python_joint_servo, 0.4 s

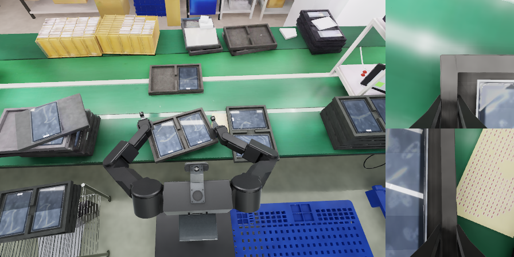R joints -45 35 68 -98 -55 -39 62, 483 -154 72, 42 13 -90, 29 -96 -1, 17. L joints 47 -37 -58 79 60 51 -70, 529 304 63, 26 10 -96, 29 -96 -2, 17. Camera -159 34 1309, 48 -3 -88, -5 -100 1
right.servo_j([-0.790, 0.604, 1.186, -1.705, -0.968, -0.678, 1.076])
right.gripper.move(0.017)
left.servo_j([0.820, -0.649, -1.006, 1.382, 1.045, 0.893, -1.222])
left.gripper.move(0.017)

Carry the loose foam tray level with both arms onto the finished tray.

right.servo_j([-0.780, 0.747, 1.073, -1.772, -1.007, -0.561, 1.071])
right.gripper.move(0.000)
left.servo_j([0.904, -0.593, -1.074, 1.495, 0.959, 1.065, -1.300])
left.gripper.move(0.000)
